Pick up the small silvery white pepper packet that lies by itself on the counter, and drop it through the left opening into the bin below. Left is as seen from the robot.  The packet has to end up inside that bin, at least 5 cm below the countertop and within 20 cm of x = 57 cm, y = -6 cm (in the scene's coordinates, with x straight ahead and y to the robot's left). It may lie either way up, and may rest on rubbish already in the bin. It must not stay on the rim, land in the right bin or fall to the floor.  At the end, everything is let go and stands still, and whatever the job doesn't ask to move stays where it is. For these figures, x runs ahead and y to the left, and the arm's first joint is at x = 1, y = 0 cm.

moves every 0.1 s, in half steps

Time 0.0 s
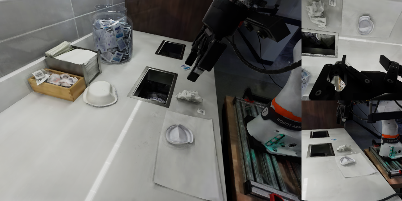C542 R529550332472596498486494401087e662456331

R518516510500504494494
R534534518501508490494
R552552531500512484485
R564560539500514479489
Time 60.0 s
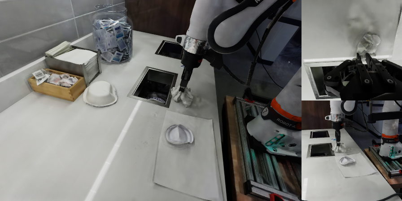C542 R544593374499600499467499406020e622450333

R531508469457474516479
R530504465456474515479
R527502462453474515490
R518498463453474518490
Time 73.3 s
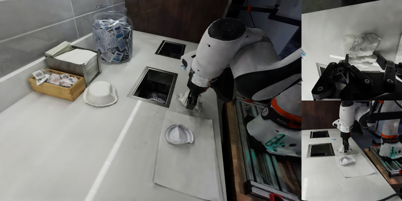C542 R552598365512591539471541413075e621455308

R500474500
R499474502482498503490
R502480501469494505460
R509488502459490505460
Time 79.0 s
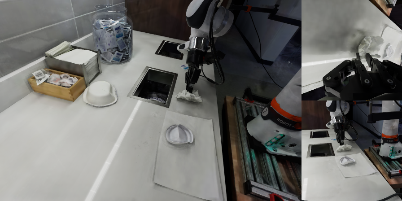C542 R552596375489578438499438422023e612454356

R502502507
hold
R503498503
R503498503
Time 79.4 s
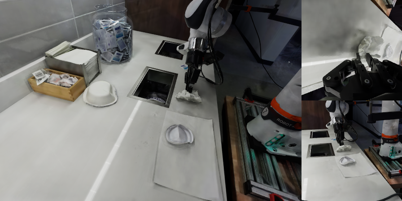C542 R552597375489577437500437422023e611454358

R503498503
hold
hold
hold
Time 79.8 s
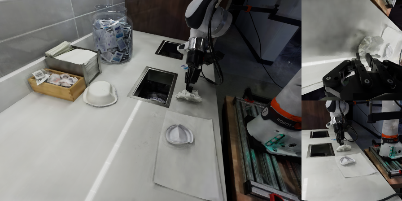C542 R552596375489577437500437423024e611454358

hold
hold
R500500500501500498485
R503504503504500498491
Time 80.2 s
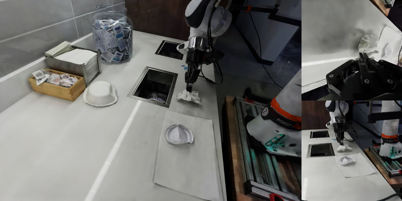C542 R552596375489576436500436423007e611454358

R504506501504500498493
R506506502504500498493
R506506502504500498493
R506506502
R506506502
R506508502500500500494
R506510502496500502494
R506510502
R504512501
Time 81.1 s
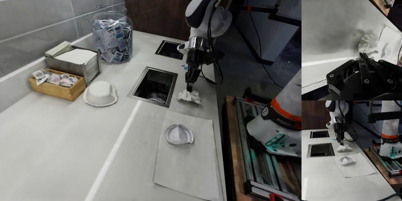C542 R552596375488576436500435424006e611454358

R503512500
R500512500
R498512499
R498512499
R498512499499500502521
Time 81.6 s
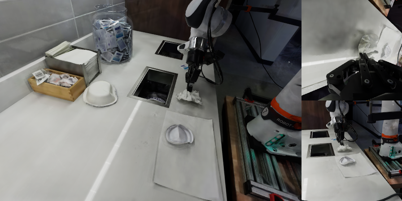C542 R553596376488576436500435424006e611455358

R498512499499500502521
R498512499499500502520
R498510499500502500511
R496508502
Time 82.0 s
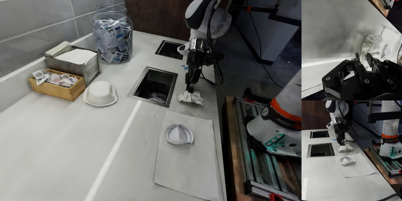C542 R553597375489575435500435424027e610455359

R495504503
R495504503
R495502503
R495502503
R495502503
R495502503
R495502503
R495502503
R495502503
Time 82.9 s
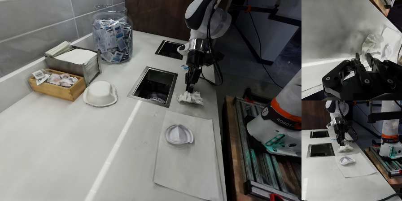C542 R553597375488575435500435424026e610455359

hold
hold
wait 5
R500502497500498500507
R500502497500498500507
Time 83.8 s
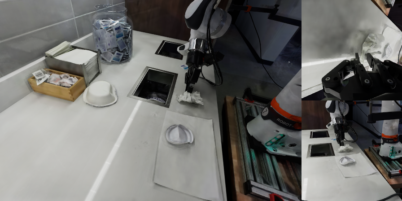C542 R552597375488575436500435424031e610455359

R501502498500498500505
hold
hold
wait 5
R500496503500500500506
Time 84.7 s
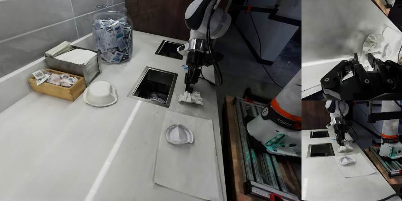C542 R552597375488575435500435424034e610455359

R500494506500500500506
R502484513500500500505
R503476521
R510452532498500499510
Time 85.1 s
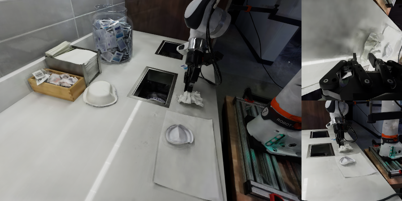C542 R552597376487576436501435424039e610455359

R513428540498500499510
R518404531512500495530
R519386521528500492522
R513376506542498488538
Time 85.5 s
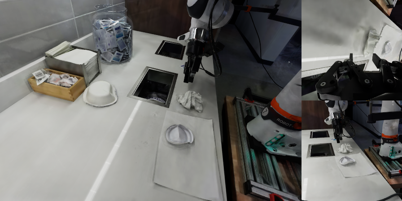C542 R551588384488580442501442419060e615453354

R511370493550498487531
R510388485553500487523
R513410488556500487514
R521448491542502491506
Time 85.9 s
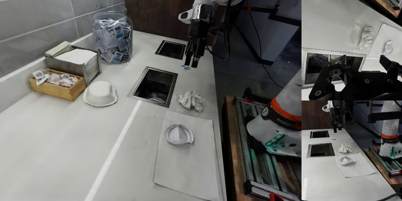C542 R548572383493592462502462407088e626450336

R524476494526504494500
R527496499514506496500
R526504503507506495500
R520506504505504494500
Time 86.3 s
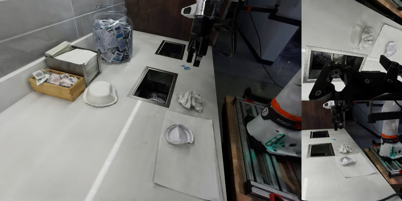C542 R549570382493595469502469405088e630450330

R519502505504504495500
R516500506504504495500
R516500506504504495500
R517500504504504495500
R517500504504504495500
R517500504504504495500
R517500504504504495500
R517500504504504495500
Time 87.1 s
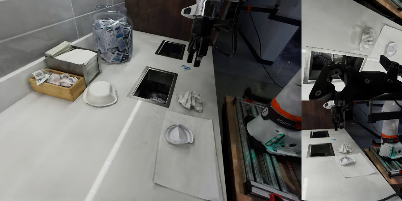C542 R550570382494595469501469405088e630450330

R515500504504504495500
R510498503
R506496502
R504496501
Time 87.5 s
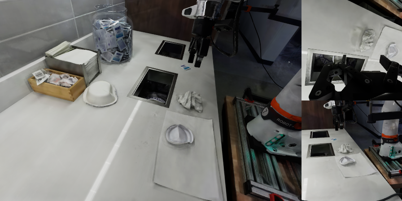C542 R551570383495595470500470405088e631450330

R504498501
R504498501
R504498501
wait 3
R502502488510504501500
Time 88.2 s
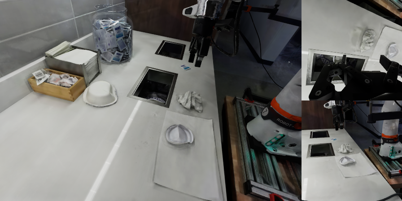C542 R551570383495596471499471404088e631450328

R501506477520506498500
R499512460534508497500
R501514446545510496500
R502516436552510494500
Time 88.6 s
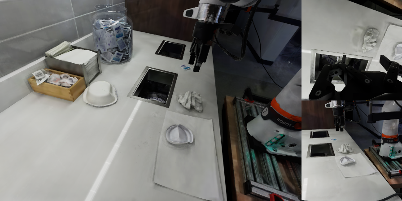C542 R550572379496599486494486401088e635451321

R506516434555512494500
R508518438558512494500
R507522445558512494500
R507526451556512492500
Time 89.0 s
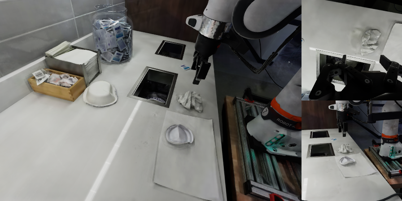C542 R550576369501599515488515402088e641456307

R505528454555512491500
R501534456542512494500
R497536463527512496500
R495528478514510499500
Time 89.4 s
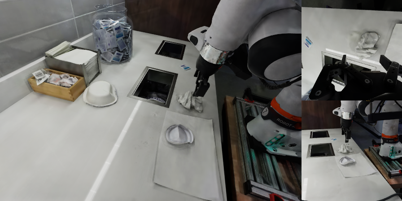C542 R551580362506594535484535408088e643461298

R493528484506508500500
R490528487500508500500
R489532483497506500500
R490532478496506499500
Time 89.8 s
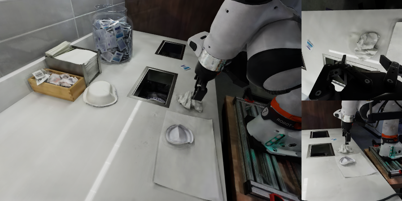C542 R552583362507592539479540411088e640461296

R490528478494504498500
R488528480493502499500
R487526481493502499500
R487528481493502499500
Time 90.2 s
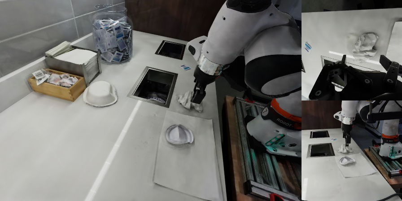C542 R552586361508592539477540411088e637461296

R487528481494502498500
R487524481494502498500e468492513
R486518480493500499500e475492511
R484512481494500500500
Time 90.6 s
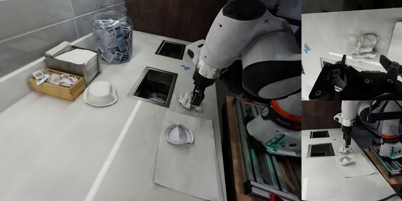C542 R552589361509591539477540412088e635460297

R484508479493500502500
R482506477492500501500
R484506479492500501500
R484506479492500501500
R484506479492500501500
R484506479492500501500
R484506479492500501500
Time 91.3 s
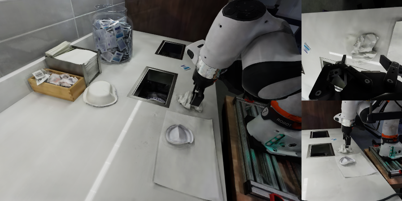C542 R552589361509592539476540411088e635460297

R486506480492500501500
R490506484493500499500
R495504490
R498504496
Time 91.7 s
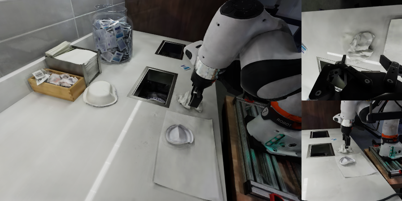C542 R550589359509593537476538411088e633460298

hold
hold
hold
hold
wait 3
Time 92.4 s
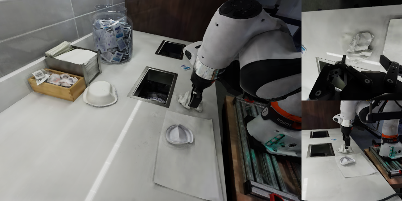C542 R550590359509593536476537410088e633459298

hold
R503504505
R505510512
R507518514
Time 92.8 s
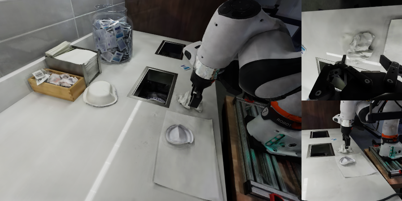C542 R551590359509593536476537410088e632459298

R506526515
R507530514
R508534515
R508532515
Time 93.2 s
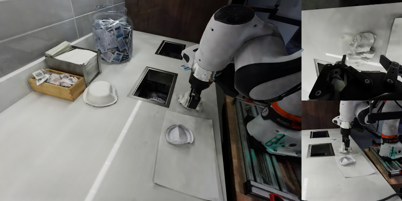C542 R551594361510593535476536410088e628459300

R508530515
R508526515
R508524512
R508520512
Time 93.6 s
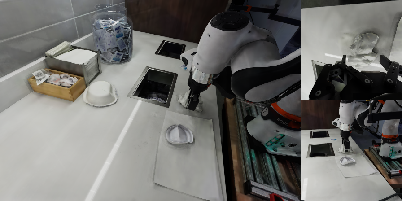C542 R551597362510593534477536410088e624458301

R508516509
R508512506
R506508505
R506506505506500502493
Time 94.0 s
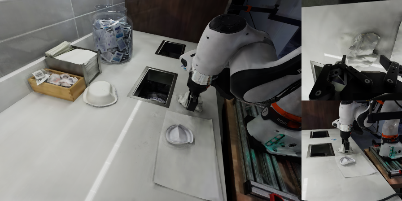C542 R551598363510594534477535409087e622458303

R506504505506500502493
R508504506506502502495
R509504505
R508502506
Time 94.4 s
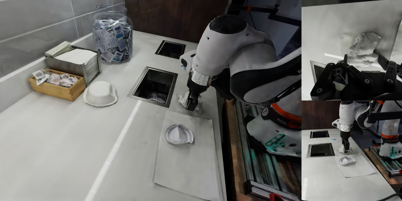C542 R551598362509594534477535409080e621458303

R508502506
R509502508
R509502508
R509502508
R509502508
R508502506504500501494
R509502505504500501494
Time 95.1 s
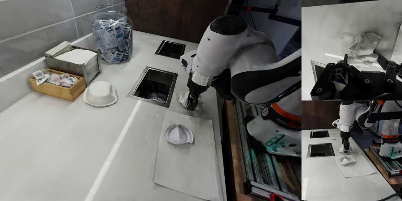C542 R551599363509593535477536410080e621458303

R507502504503500500495
R509502502
R509502502
R509502502
R509502502
R509502502
R509502502
R509502502
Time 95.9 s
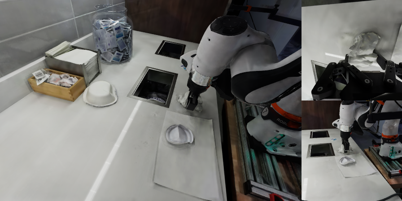C542 R551598363509593535477536410076e621458303

R509502502503500500460
R509502502503502500460
R509502502503502500460
R509504502
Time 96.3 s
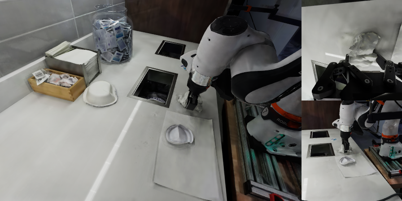C542 R551598363509593536477537410074e622458303

R509504502
R509504502
R509504502
R509504502
R509504502
R507494504501498498490
R506486508501496498490
R501484517501488498490
R498486527501482498490
